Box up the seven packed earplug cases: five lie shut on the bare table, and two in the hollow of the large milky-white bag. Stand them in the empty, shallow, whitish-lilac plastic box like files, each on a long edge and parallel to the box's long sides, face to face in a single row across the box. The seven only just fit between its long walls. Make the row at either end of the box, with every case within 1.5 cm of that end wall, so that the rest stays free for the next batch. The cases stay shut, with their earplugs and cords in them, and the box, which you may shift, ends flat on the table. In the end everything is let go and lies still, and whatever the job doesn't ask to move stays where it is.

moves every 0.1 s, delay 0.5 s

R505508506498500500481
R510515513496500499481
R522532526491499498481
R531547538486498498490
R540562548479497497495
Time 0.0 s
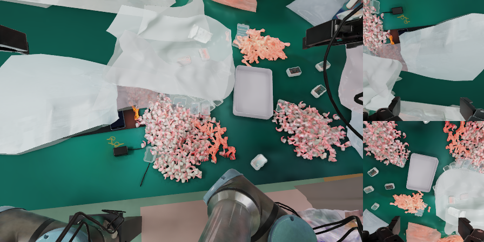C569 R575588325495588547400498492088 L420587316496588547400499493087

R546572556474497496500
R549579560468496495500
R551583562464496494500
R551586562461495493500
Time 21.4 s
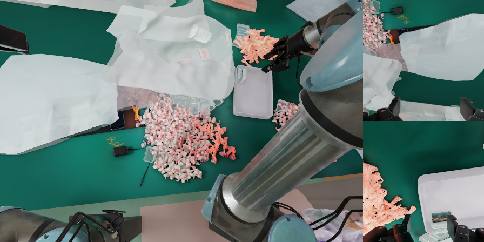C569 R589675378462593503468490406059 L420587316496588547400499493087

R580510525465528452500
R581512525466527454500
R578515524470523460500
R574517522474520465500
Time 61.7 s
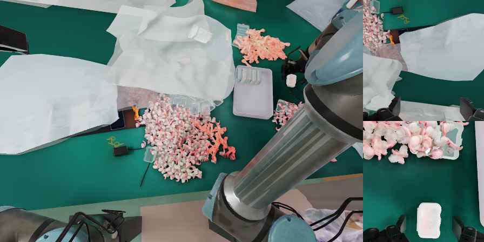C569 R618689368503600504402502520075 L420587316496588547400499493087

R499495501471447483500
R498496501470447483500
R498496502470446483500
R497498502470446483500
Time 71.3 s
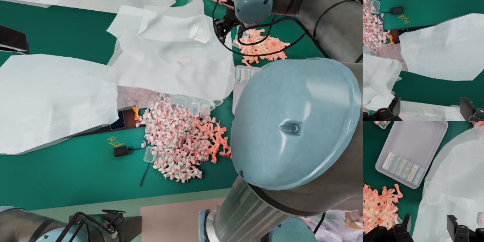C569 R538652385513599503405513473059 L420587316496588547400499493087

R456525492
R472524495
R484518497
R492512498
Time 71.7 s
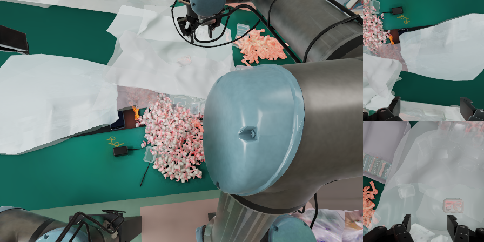C569 R515654383516599502404515476059 L420587316496588547400499493087

R497507499
R499504500
hold
hold
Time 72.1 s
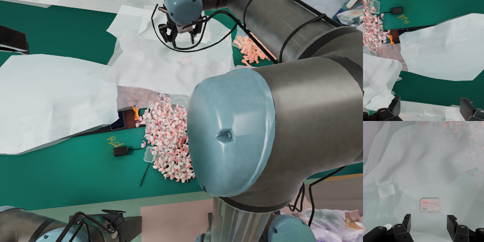C569 R506659381516599501404515476059 L420587316496588547400499493087

hold
hold
hold
hold
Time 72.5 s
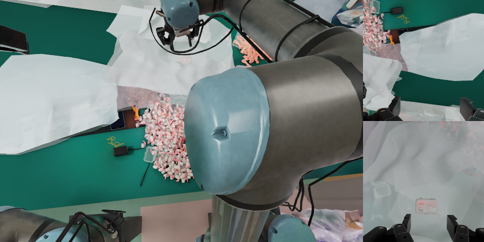C569 R506661381516599501404515476059 L420587316496588547400499493087

R501506500500500500506
R503513500500500500506
R505526500500500500506
R507536501500500500506
R508544501
R508548501
R507544501
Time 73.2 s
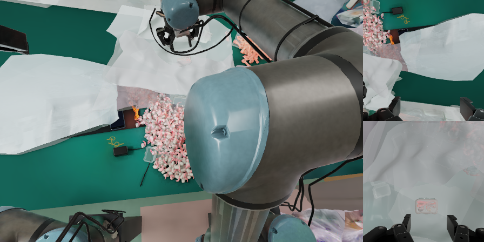C569 R506662381516599502404515476061 L420587316496588547400499493087

R507539500
R505529500
R504521500
R503513500
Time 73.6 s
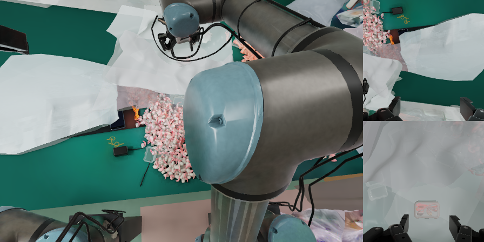C569 R507672381516599502404515476065 L420587316496588547400499493087

R502508500
R501504500
R501502500
hold
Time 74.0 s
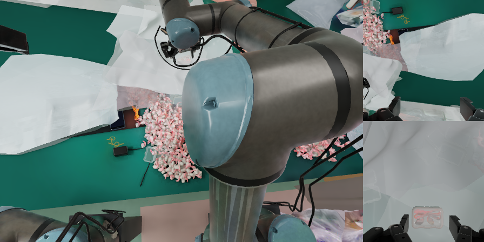C569 R508680381516599502404515476065 L420587316496588547400499493087

hold
R500499500500500500460
R500499500500500500460
R500499500500500500460
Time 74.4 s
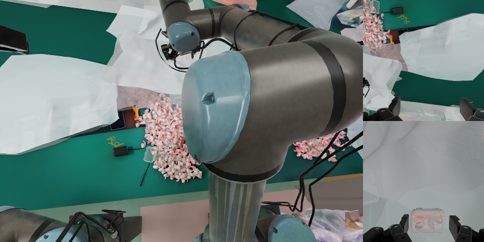C569 R509681381516599502404515476065 L420587316496588547400499493087

hold
R500499500500500500460
R500499500500500500460
R500499500501500500460
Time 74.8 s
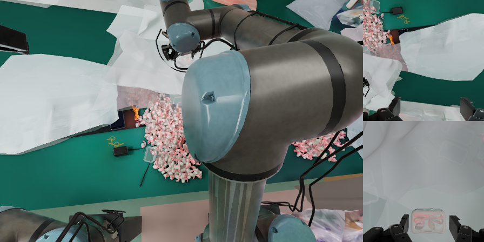C569 R509681381516599502404515476059 L420587316496588547400499493087

hold
R498488500
R496478500
R493457500
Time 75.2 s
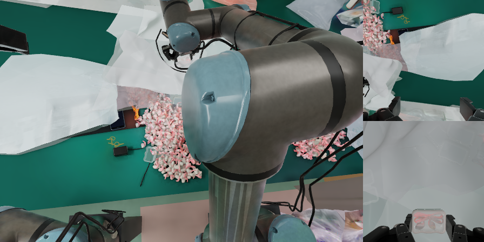C569 R509682381516599501404515476054 L420587316496588547400499493087

R489439500
R492433500
R494431500
R516439504
R537446507
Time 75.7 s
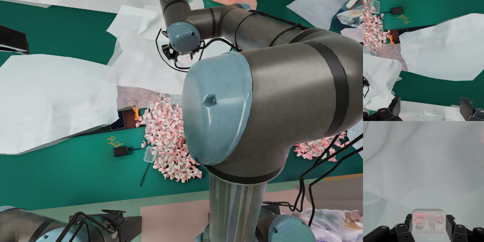C569 R508677381516599502404516476054 L420587316496588547400499493087

R565458510
R586468511
R601478508500498500490
R610486504499497500490
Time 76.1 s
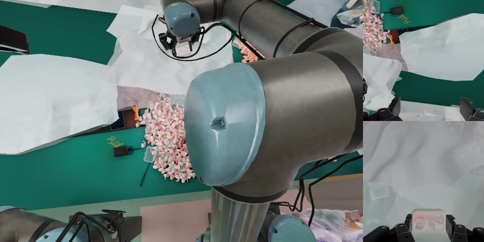C569 R507663381516599502404516476054 L420587316496588547400499493087

R614493498498488501490
R615498494498479502490
R614502489497469504490
R613506485496461505490
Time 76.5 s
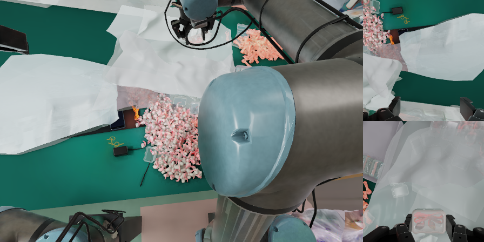C569 R523653384516599502404516476054 L420587316496588547400499493087

R610509481496455505490
R608512478496451506490
R606517476496449506490
R604520474495448506490
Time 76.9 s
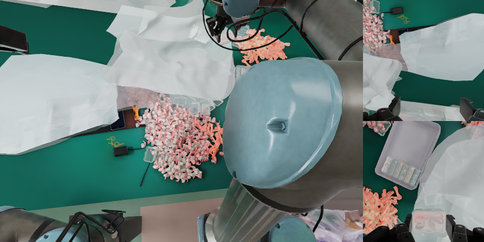C569 R554652384514599503409514461054 L420587316496588547400499493087

R603528472496450506490
R602535471496453505490
R591549472497461505490
R581561474497469504490
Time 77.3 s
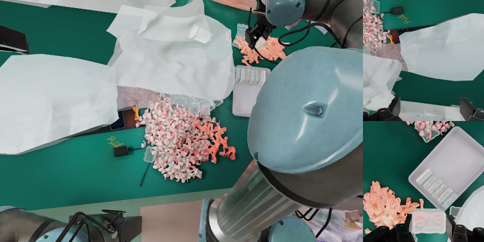C569 R578654380508600503427508433054 L420587316496588547400499493087

R559569480498480503490
R540573486499488502490
R523568491499494501490
R512561495499497500490
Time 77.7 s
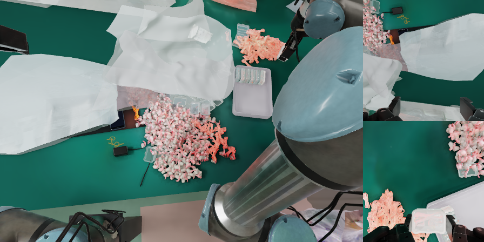C569 R605662373502600502463502407054 L420587316496588547400499493087

R505546497
R502534499
R501522499
R501513500
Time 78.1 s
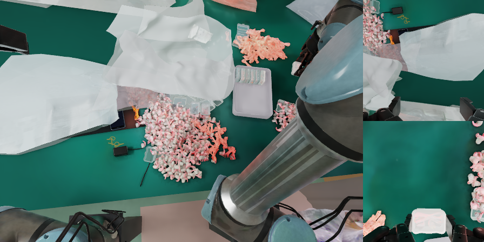C569 R617679369501600500475501403054 L420587316496588547400499493087

R500508500
R500504500
R500503500
R500502500
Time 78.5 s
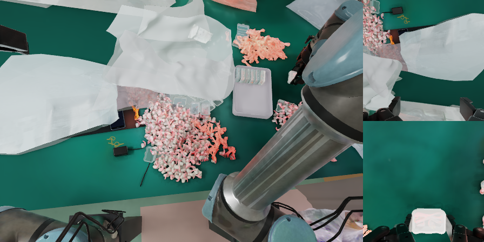C569 R617688369501600500476500403054 L420587316496588547400499493087

hold
R500501500500500500516
R500500500500500500516
R500500500500500500516
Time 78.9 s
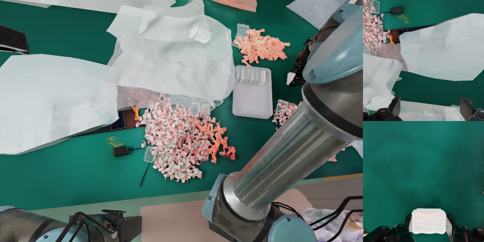C569 R618689369501600500476500403054 L420587316496588547400499493087

R500499500500500500516
R500498500499500496514
R500497500498500491500
R500494500495500479500
